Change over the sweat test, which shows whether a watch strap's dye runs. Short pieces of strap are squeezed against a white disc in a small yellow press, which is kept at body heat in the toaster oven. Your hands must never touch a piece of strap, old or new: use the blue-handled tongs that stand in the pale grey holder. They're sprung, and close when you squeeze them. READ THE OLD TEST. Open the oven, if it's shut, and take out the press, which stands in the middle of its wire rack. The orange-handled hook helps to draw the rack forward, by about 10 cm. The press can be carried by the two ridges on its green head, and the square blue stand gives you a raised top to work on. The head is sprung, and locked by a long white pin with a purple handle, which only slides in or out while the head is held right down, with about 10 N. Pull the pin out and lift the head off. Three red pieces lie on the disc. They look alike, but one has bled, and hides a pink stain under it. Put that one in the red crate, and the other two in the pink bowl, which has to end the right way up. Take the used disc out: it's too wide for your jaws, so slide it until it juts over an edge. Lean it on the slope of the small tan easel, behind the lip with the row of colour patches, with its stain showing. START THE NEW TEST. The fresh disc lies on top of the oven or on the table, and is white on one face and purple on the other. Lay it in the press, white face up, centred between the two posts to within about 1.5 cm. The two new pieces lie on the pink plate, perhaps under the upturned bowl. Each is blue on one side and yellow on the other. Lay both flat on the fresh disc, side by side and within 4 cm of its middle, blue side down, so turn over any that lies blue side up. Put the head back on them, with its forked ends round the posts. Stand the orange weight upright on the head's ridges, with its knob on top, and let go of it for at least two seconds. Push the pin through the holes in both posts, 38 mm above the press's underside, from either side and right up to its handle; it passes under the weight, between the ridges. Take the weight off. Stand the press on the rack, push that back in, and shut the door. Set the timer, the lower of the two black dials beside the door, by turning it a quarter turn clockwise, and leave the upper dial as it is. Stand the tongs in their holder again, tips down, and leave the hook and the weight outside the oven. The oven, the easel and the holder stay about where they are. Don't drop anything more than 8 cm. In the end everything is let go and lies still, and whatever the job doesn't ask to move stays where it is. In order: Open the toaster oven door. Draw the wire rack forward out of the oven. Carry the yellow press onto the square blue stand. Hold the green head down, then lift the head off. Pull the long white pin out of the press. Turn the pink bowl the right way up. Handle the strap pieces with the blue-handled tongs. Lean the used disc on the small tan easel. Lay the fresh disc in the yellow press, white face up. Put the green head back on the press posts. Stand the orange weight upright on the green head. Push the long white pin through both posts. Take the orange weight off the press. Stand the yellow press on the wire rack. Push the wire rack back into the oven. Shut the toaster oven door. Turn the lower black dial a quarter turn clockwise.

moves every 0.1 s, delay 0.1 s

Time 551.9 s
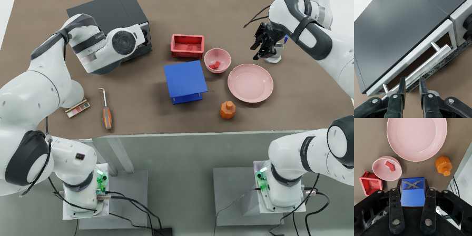C565 R573739430465594497511500401042e613656315 L437742446471574560579554472022e403657308

L504520488479557547500
L505520489479557547500
L505520490479557547500
L506519490479557547500
L506519491479557547500
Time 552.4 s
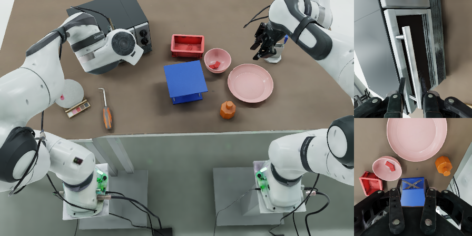C565 R573739430465594497511500401042e613656315 L436742446471575560498562421022e398657310

L507518491480557546500
L507517492480557546500
L521515498490543537500
L535513504500529527500
L539513505505517517500
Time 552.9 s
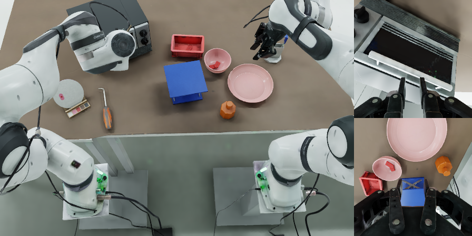C565 R573739430465594497511500401042e613656315 L438741447470572563427525437022e396657313

L546519507507513514500
L549524510510511513500
L544525508509509510500
L545532509510509510500
L544537510510509511500
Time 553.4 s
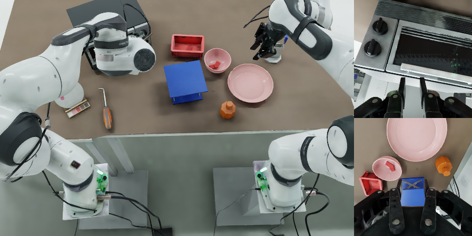C565 R573739430465594497511500401042e613656315 L450742452468560574415517450022e402655321

L538536507509508509500
L536543505509508509500
L533545504509508509500
L530546502508508509500
L524540498505506505500
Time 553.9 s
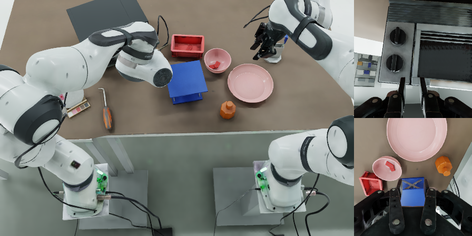C565 R573739430465594497511500401042e613656315 L461749458466544583409508459022e412655333

L520538496504506504500
L517534495504506503500
L514533492504506503500
L514533490503505502500
L514532489502505501500
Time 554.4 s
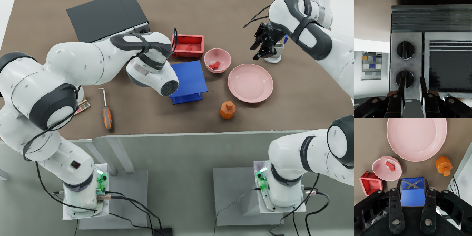C565 R573739430465594497511500401042e613656315 L464757461465535587407501462022e419657343

L514530489502505500500
L514529489502506500500
L514529488502506500500
L514529487502506500500
L513526486501505499500
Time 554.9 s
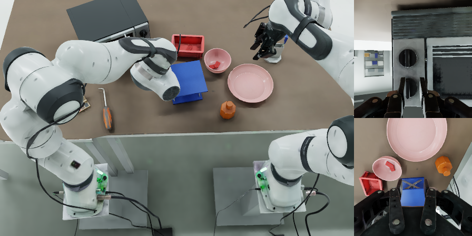C565 R573739430465594497511500401042e613656315 L465760462465531589407498464022e421658347

L513524486500505498500
L512521486500504497500
L511519486500504497500
L510519485499504497500
L510520485499505497500
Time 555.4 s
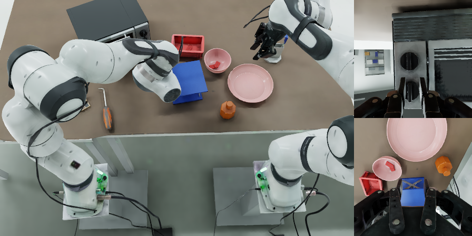C565 R573739430465594497511500401042e613656315 L466761462465529589407497464022e423659349

L508519486499504497500
L504515489499503497500
L500509493
L499502497
L498498500
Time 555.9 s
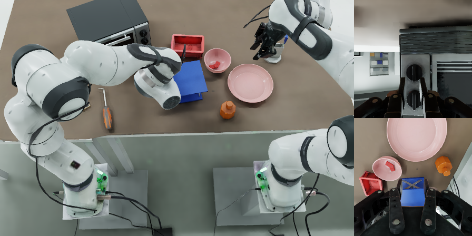C565 R573739430465594497511500401042e613656315 L469767458469531590405499468022e424659350

L498496501
L498496501
L498495501
L498496501
L498496501
L498498500
L498499500
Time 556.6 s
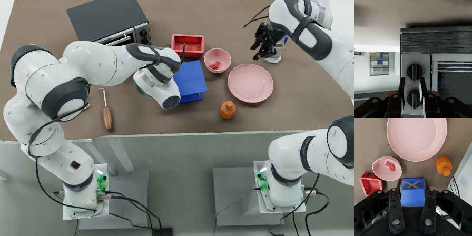C565 R573739430465594497511500401042e613656315 L469766459470531590405501468022e423659349

L498501499
L498501499
hold
hold
hold
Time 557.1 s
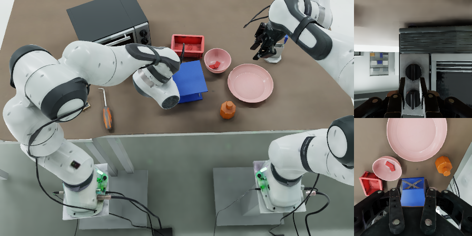C565 R573739430465594497511500401042e613656315 L469766458470531590405500468022e423659349

hold
L499502507
L497504514
L495506519
L495509521
L498510520
L502510515
L506510512
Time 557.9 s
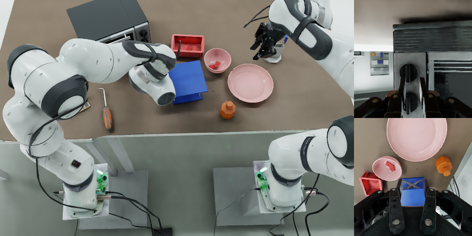C565 R573739430465594497511500401042e613656315 L465766462470530590405499469022e422659350

L508509509
L508509508
L507509510
L507510511
L505510512
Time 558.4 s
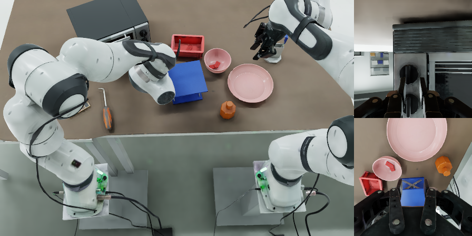C565 R573739430465594497511500401042e613656315 L465766463470530590405499469022e422659351

L503509512
L502508511
L502507511
L503507510
L503507511
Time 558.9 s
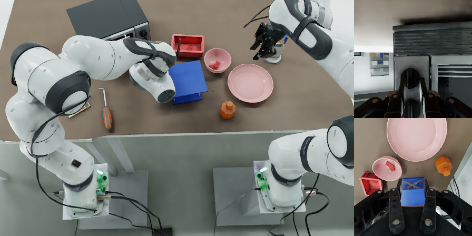C565 R573739430465594497511500401042e613656315 L465768466470530590405499469022e423660353

L503508511
L502508511
L503508509
L503507507
L504506506
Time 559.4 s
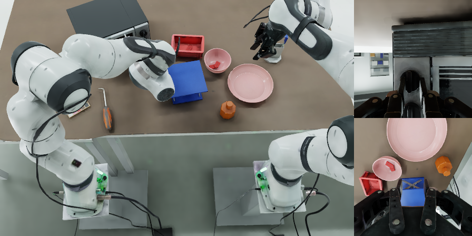C565 R573739430465594497511500401042e613656315 L464768467470531590405499469022e423661354

L504506505
L504506505
L504506505
L503505505
L503505505
L503505505
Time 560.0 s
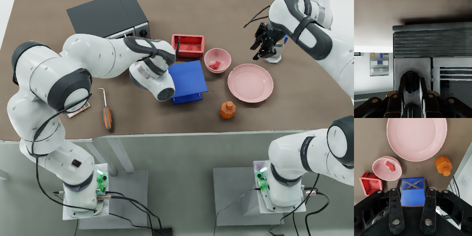C565 R573739430465594497511500401042e613656315 L464768468470531590405500468022e423661355

L503505505
L503505505
L503505505
L503505505
L503505505
L503505505
L504505503
L505504500
L505504501
L505504501
L505504501500499500478
L505504501500499500478
L505504501500499500480
L506504501500500499482
L506504501500500499482
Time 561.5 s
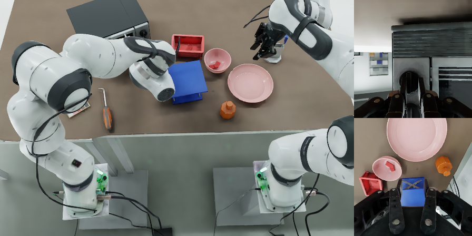C565 R573739430465594497511500401042e613656315 L464768468469530590405499468018e424661355

L506504501500500499482
L506504501
L506504501
L506504501
L506504501
L506504501
L506504501
L506504501
L506504501
L506504501
L506504501
L506504501
L506504501
L506504501
L506504501
L506504501
L506504501
L506504501
L506504501500500500514
L506504501
L506504501
L505504500500500500495
L503501498500500500489
